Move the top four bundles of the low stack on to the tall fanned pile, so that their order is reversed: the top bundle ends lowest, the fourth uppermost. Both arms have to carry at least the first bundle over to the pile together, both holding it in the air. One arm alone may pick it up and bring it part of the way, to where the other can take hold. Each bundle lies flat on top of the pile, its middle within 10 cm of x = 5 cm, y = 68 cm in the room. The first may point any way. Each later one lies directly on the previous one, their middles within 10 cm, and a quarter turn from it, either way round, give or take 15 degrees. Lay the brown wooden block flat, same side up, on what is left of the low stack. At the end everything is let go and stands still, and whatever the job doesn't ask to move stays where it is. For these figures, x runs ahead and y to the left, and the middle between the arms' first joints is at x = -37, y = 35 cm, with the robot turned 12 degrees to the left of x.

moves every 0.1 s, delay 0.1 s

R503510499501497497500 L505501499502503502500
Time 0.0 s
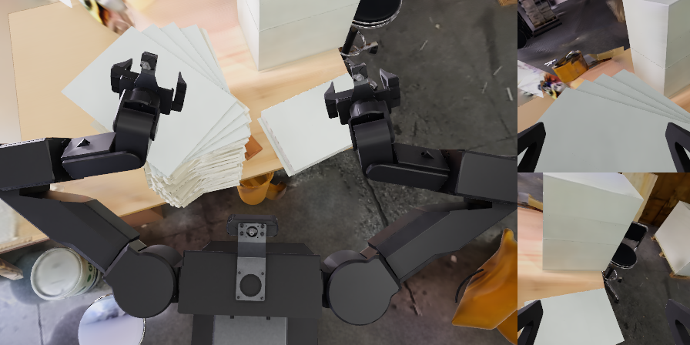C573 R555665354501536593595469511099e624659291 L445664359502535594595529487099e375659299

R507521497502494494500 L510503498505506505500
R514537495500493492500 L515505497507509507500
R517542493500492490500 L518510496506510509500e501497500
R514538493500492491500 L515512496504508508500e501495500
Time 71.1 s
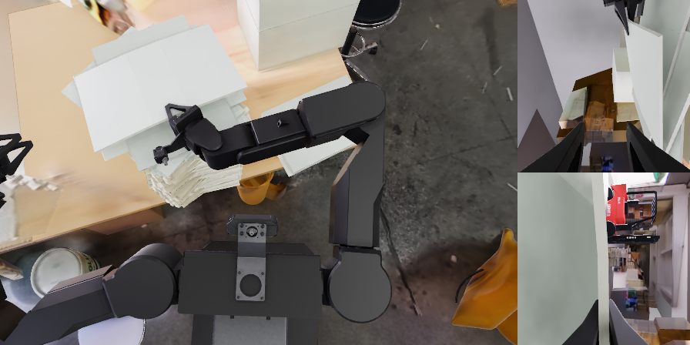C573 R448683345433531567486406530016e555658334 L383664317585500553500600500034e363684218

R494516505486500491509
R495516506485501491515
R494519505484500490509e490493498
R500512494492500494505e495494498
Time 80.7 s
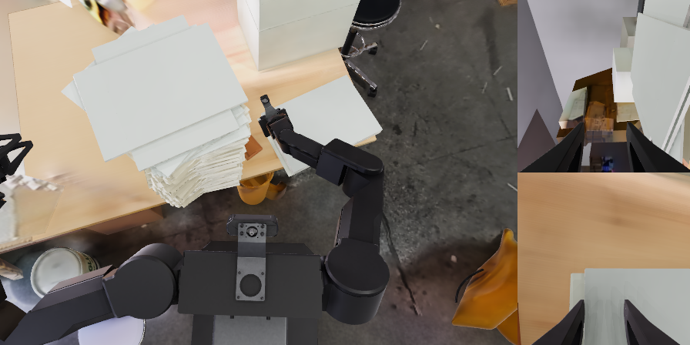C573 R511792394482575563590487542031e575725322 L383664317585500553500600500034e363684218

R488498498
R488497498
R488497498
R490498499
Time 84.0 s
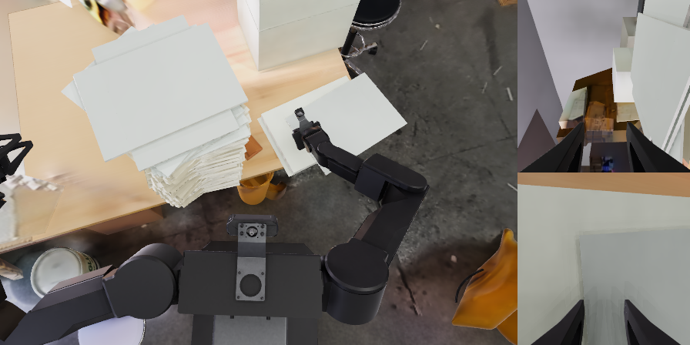C573 R539788381480576561589487544032e604720308 L383664317585500553500600500034e363684218

R531471490513493491500
R530490487508496492500
R532496485508496491500
R531495485512494490500
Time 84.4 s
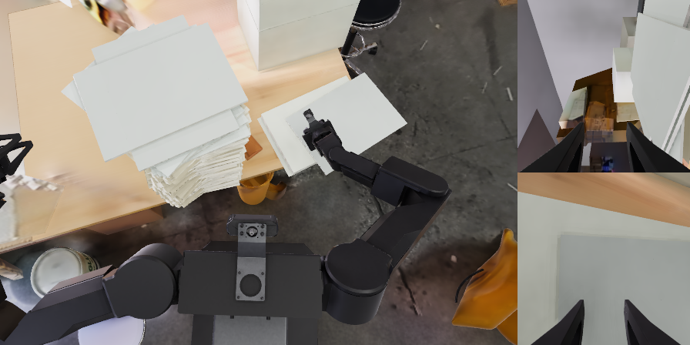C573 R548779379483567572583470548032e612714303 L383664317585500553500600500034e363684218

R529500485507496492500
R534503484506497491500
R533496485511494489500
R529499486507497492500
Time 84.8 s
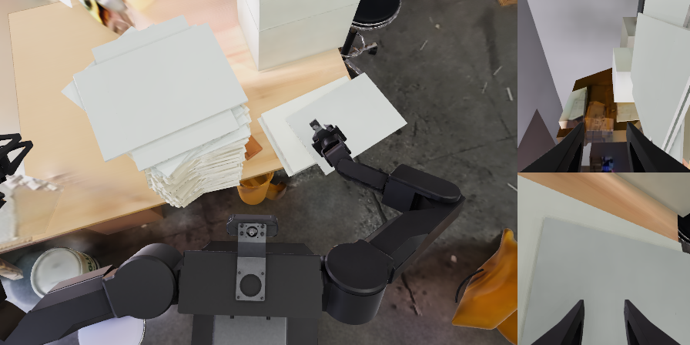C573 R559778373486558580573452548032e618711297 L383664317585500553500600500034e363684218

R534502484506498492500
R532498484511494490500
R529500485507497492500
R537503483506499490500
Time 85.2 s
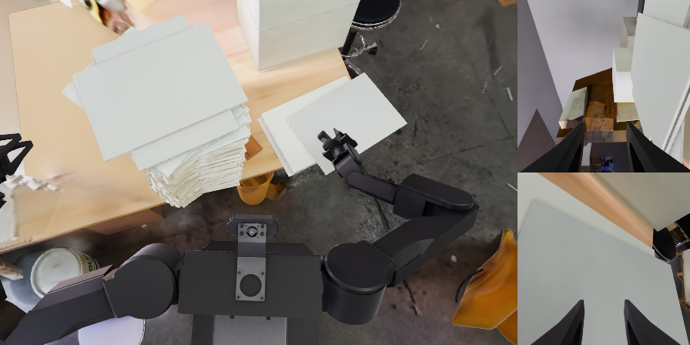C573 R568777369486550585565440546032e622709292 L383664317585500553500600500034e363684218

R533497485511495489500
R530500486506497492500
R537503484506498491505
R535497485511495489505
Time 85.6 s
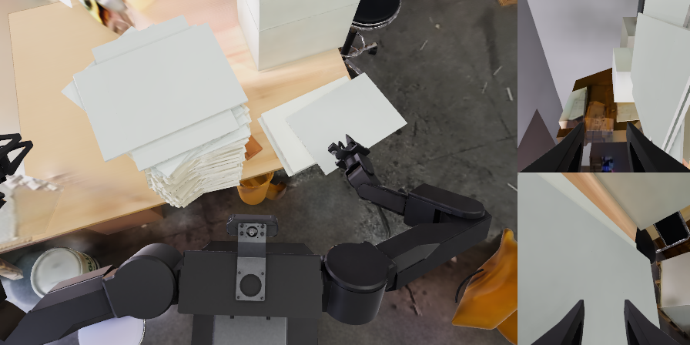C573 R575775365484540590555427542033e626706287 L383664317585500553500600500034e363684218

R534501487507498491500
R539504485506499490500
R537497486511495488500
R533501487507498490500
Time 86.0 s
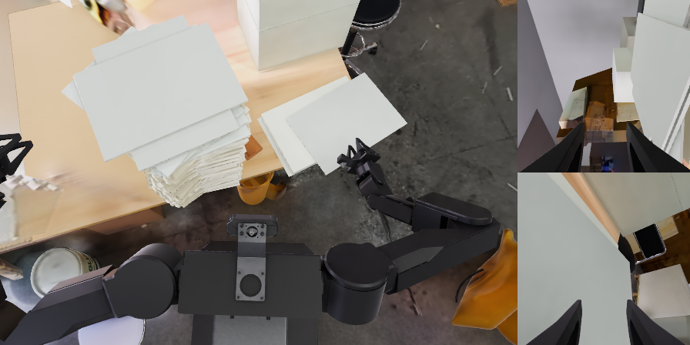C573 R583774360481528594542416533036e629705282 L383664317585500553500600500034e363684218

R540506486507499489500
R536501486512495488500
R541512485512495486500
R542520487511496484500
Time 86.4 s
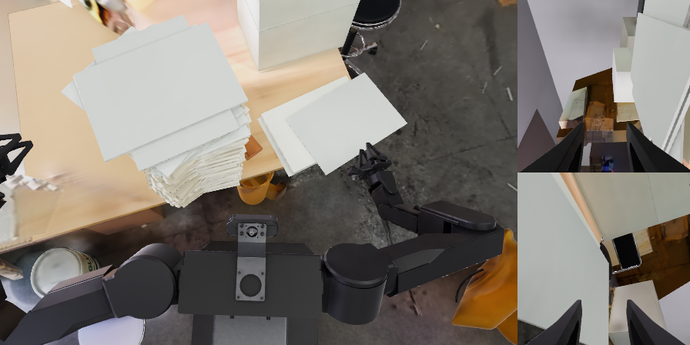C573 R594775355478516596529407522036e629708280 L383664317585500553500600500034e363684218

R530531495511495485500
R515537501510495487500
R504536504507496491500
R503527503506496492500
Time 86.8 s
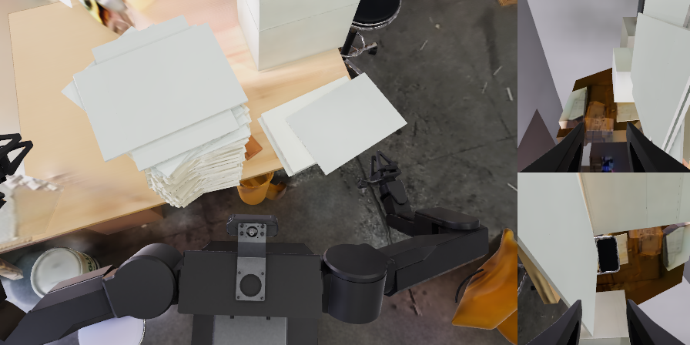C573 R600788353472506596511401509036e624719281 L383664317585500553500600500034e363684218

R510520504506499493500
R509516505505500494500
R503515504504499496500
R503511504503499497500
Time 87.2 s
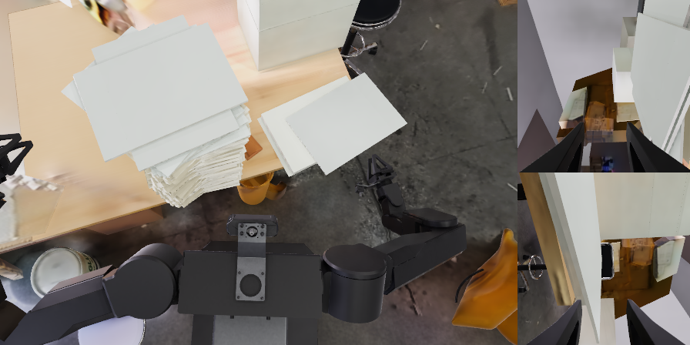C573 R602794354470502595505400504036e618728283 L383664317585500553500600500034e363684218

R504509503502500497500
R504507502503500497500
R503507502503500498500
R502509502502500498500
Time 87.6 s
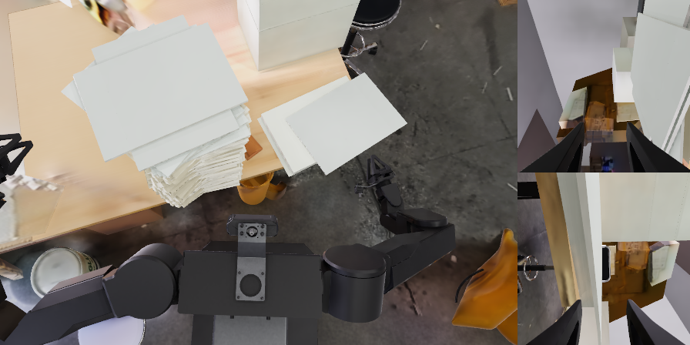C573 R602797355469500595502400501036e615732284 L383664317585500553500600500034e363684218

R501507502
R503503502
R503500501
R502499500
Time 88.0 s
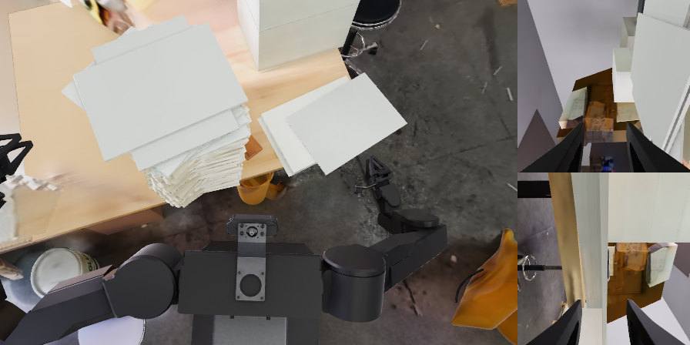C573 R602799356469500595501400500036e612735284 L383664317585500553500600500034e363684218

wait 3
R496500510501499499500
R491500520
R487499528501498500491
R485494532502497501491
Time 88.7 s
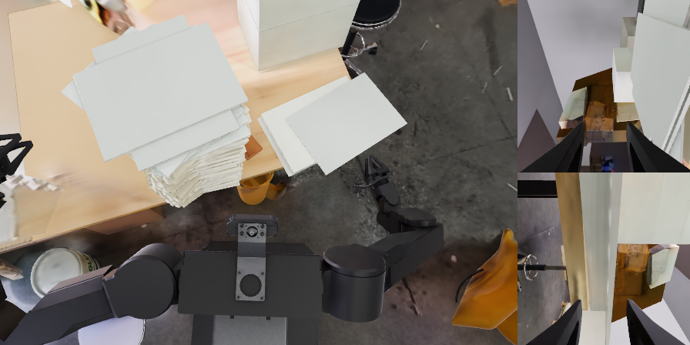C573 R599801359466501594500400501033e610736286 L383664317585500553500600500034e363684218

R489492533502499500487
R491494531502499499493
R493495520501499499476
R498495511501500500480
